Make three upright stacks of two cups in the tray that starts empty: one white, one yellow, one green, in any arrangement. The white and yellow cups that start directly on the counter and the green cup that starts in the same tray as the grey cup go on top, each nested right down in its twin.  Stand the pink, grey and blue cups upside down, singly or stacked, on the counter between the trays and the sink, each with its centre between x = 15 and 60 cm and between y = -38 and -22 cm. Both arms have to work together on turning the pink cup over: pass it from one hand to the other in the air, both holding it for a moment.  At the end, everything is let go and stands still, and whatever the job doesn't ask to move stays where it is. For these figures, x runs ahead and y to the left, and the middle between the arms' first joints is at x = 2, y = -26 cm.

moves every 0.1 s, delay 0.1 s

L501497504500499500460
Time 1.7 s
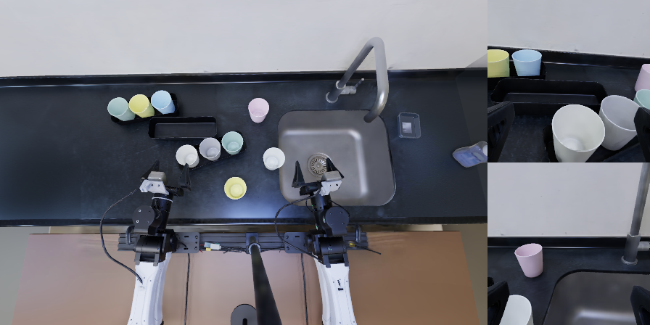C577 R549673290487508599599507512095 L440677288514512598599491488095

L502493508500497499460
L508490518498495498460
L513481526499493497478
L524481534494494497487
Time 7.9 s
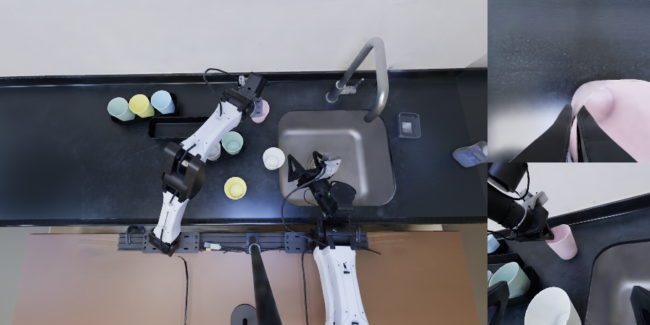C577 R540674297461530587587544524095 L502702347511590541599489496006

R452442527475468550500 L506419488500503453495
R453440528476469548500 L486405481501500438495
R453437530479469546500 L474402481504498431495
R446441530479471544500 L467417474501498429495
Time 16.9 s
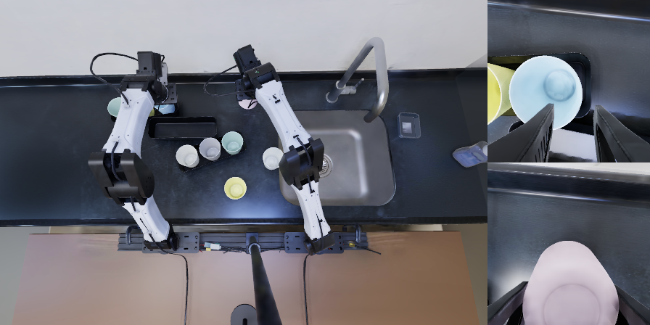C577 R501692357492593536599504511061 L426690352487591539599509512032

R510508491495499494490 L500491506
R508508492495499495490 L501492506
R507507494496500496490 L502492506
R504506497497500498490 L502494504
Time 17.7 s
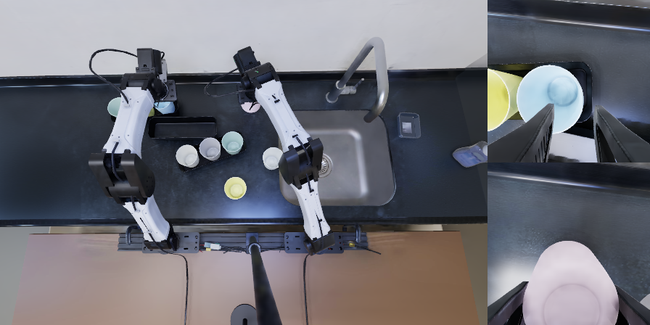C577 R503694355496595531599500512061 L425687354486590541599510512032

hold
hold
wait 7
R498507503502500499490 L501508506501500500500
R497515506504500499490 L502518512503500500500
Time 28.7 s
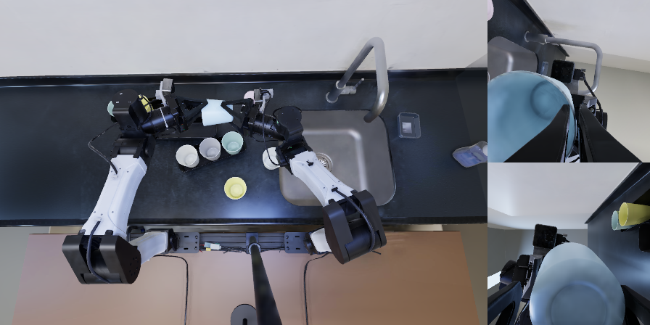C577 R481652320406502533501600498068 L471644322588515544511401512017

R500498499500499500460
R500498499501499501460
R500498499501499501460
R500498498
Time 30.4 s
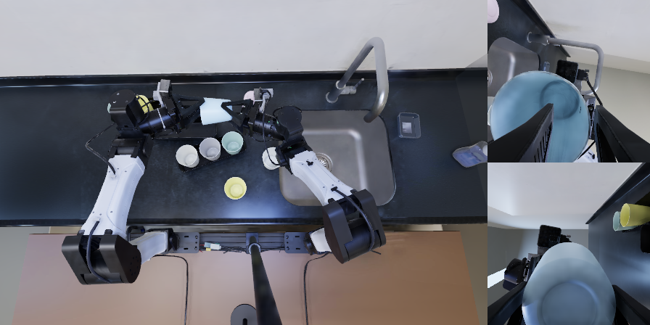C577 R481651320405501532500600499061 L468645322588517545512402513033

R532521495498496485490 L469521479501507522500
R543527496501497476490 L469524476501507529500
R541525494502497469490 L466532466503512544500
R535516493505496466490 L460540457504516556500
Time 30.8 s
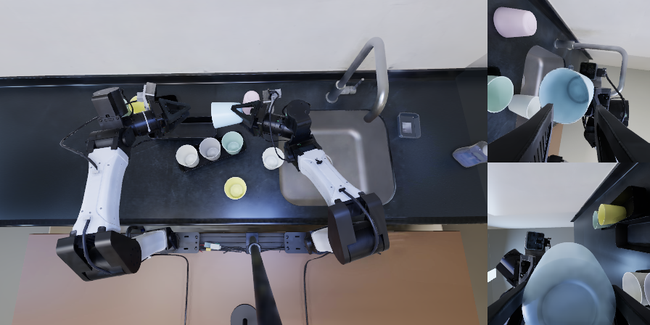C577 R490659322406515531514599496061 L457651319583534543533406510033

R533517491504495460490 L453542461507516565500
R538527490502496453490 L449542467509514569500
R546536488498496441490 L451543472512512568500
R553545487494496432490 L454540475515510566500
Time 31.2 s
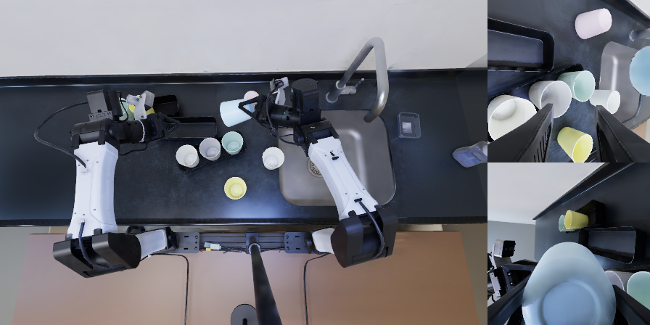C577 R497657324415542532546588507061 L444664312555573539580440499033

R552551494495498428490 L470546476513509550500
R549550497497498427490 L478550485511507537500
R539556500500498432490 L487541491506504521500
R534558508504499437490 L495530493503503510500
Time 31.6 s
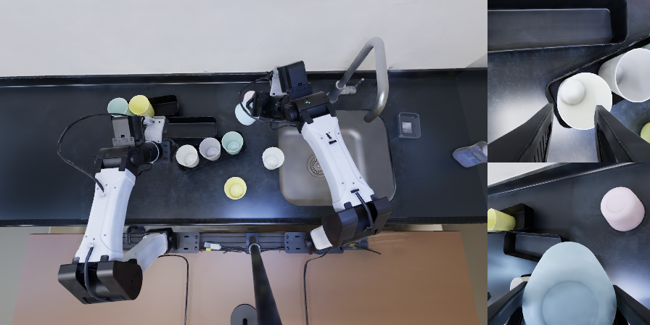C577 R505665329453581536588547510061 L438683301522590538597482487033

R527567505502499453490 L498507501505501504500
R520570502500499467490 L499496504506501503500
R519560494497500479490 L499490506506501502500
R516548489495499486490 L500490504505501502500
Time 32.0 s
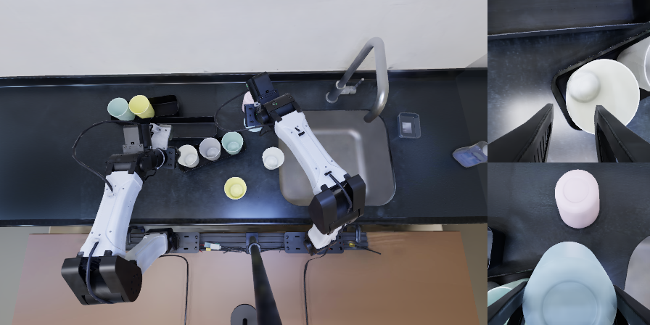C577 R508684330487593535599509514061 L437690299518591537598486486033

R512526492497499491490 L500490503505501502500
R510513494498499493490 L500491502504501502500
R509508495499499494490 L500492502504501501500
R509508494498499494490 L500495501
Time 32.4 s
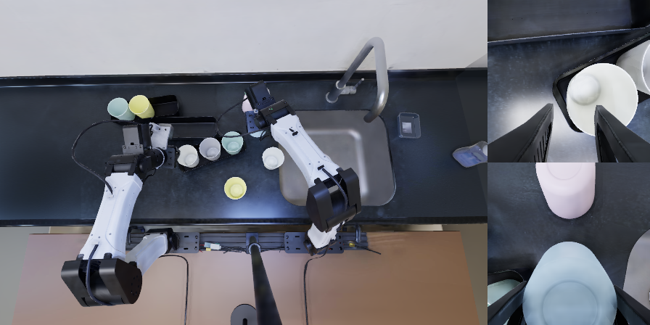C577 R509692329490594534599505514061 L437689300517590539598488485033

R510509493497499493490 L500497501
R510508492497499493490
R510508492497500494490
R508508492496500495490
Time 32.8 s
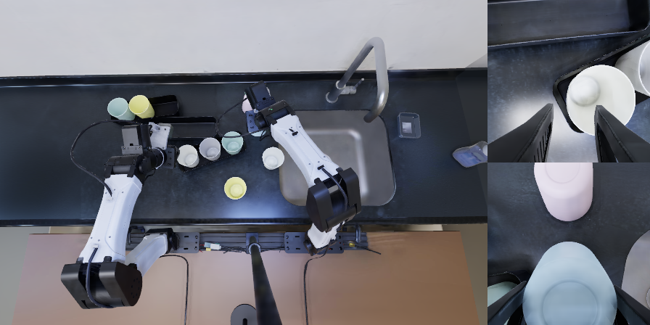C577 R510692330492593535599503514061 L437688300517590541598488484033

R505505493497500496490
R503503495497500498490
R501502496
R501501498
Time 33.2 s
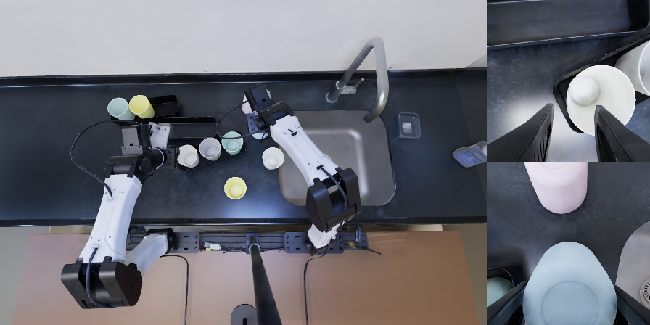C577 R511693328495594533599500515061 L437688300517590541598488484033

hold
hold
R499498502
R499498502
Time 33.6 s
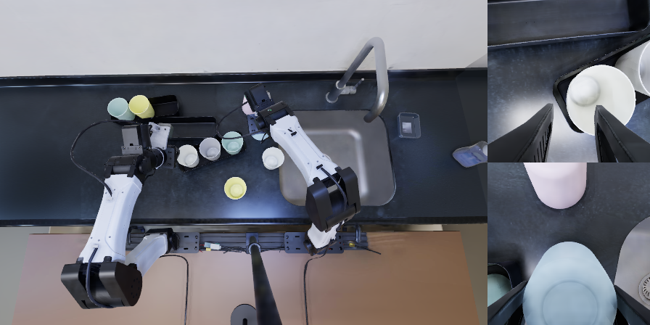C577 R511694327496595531599499515061 L437688300517590541598488484033

R499498502
R499498502
R499498502
R499498502
R499498502
R498505505503500501490 L500509507501500500500
R497512507505500501490 L501517513503500500500
R496521507505499501490 L501529514
R498529505504500501490 L501539511
R499526502502500500490 L501538504497500500500
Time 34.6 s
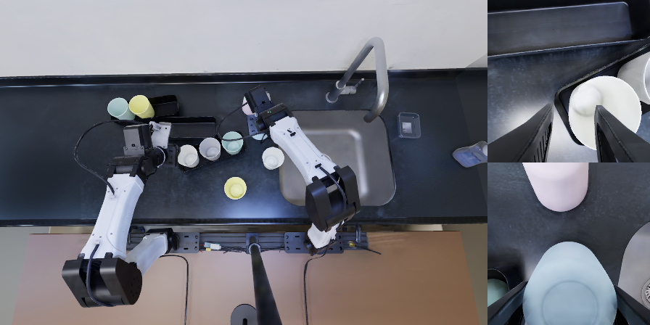C577 R511697328495594533599500515061 L437691303517588544598489484033

R500521500501500499490 L501531498496500500500
R499512501 L501519498
R500507501 L501514498
R500506501 L501512498497500500500
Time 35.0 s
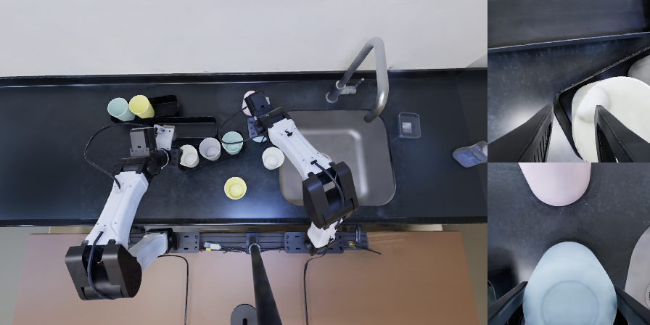C577 R511702328496594533599500515061 L437698303517589543598489484033

R500506500 L501513497496500500500
R500506500 L501513496496500500500
R501507499 L501513496496500500500
R500506499 L501511496496500500500
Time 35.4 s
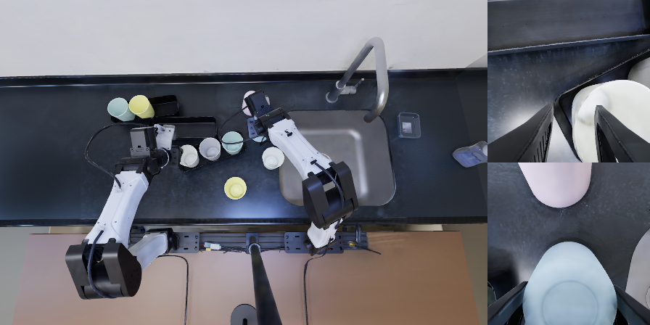C577 R511702328495594533599500515061 L437698303517589543598489484033

R500503500 L500507497
L500503499
hold
hold
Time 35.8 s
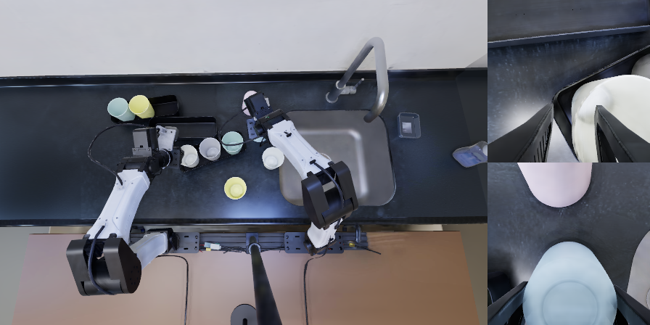C577 R511703328496594534599499515061 L437701302517590540598488484033

hold
R500500499500499500516 L500500500500500500467
R500500499500499500516 L500500499500500500467
R502492496498500500514 L500500499500500500487
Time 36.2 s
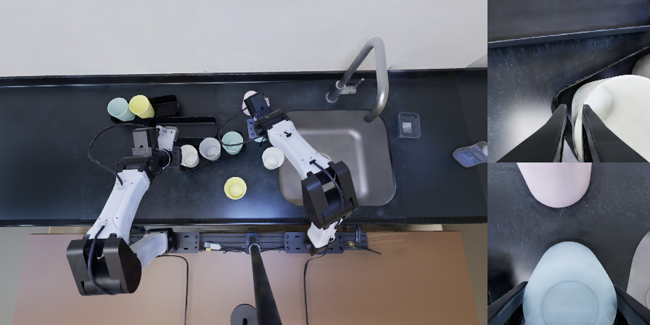C577 R511704328496594534599499515068 L437701302517590541598489484009

R503483494497500499500 L500500499500500500495
R502464492497498499500 L500500499500500500495
R501444492497496500500 L500500499500500500495
R503435487502491505500 L500492496498500500495
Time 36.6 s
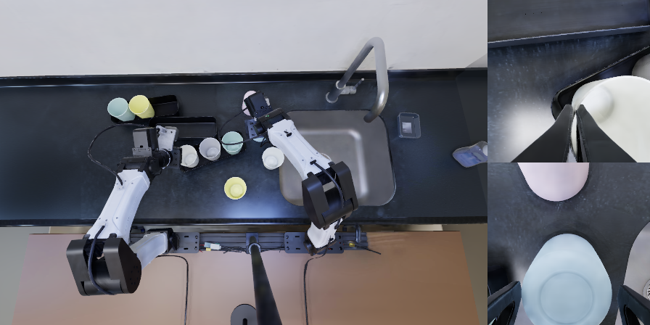C577 R512701327498595531599498515075 L437701302517590541598489484005

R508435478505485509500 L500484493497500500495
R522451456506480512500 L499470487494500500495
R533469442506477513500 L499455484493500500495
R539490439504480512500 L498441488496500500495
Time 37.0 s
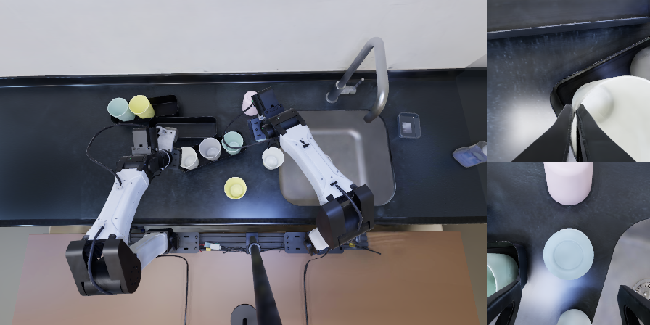C577 R516687320489593535596501528075 L437699300517592536598488484005

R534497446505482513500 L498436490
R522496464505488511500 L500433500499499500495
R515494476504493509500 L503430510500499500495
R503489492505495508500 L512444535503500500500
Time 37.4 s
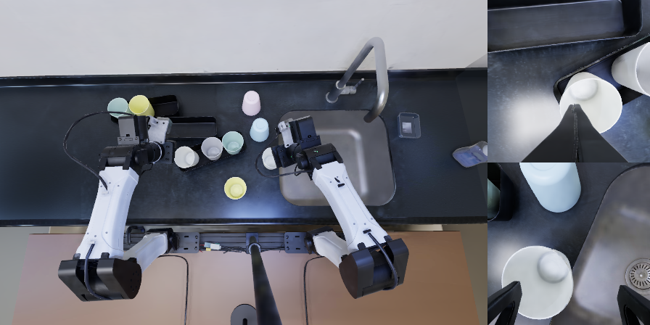C577 R530690301480593532592507538075 L437680303517591538598488484000

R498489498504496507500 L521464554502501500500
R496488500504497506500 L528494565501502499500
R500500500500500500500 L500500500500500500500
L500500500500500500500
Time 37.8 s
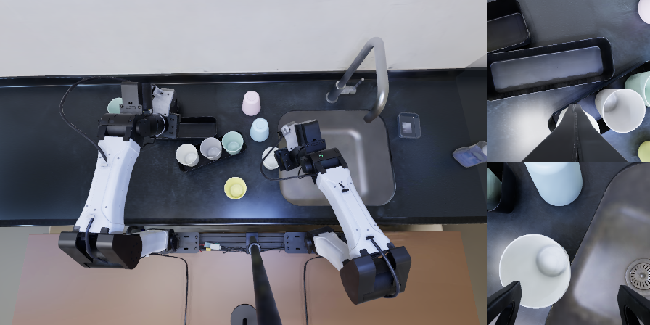C577 R531690300478592532591508540075 L444671319519590540597489479000

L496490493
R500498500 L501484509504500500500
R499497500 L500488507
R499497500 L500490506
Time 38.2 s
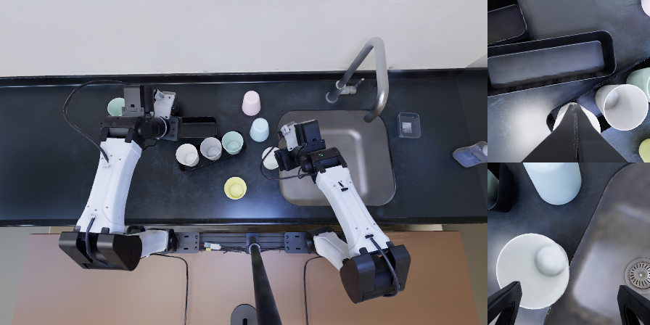C577 R532691300479592532591507540075 L443672316518590539597489480000

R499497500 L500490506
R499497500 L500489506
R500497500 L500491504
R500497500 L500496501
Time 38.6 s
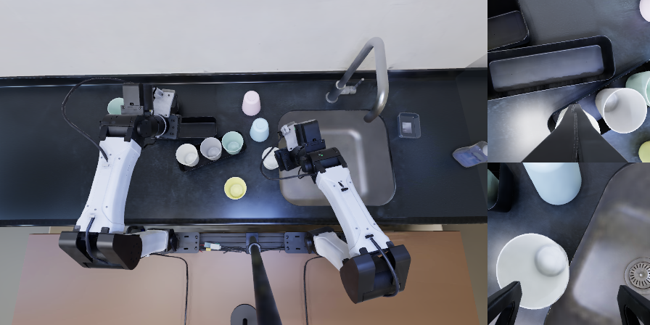C577 R532691300479592532591507540075 L443670318518589541597489480000

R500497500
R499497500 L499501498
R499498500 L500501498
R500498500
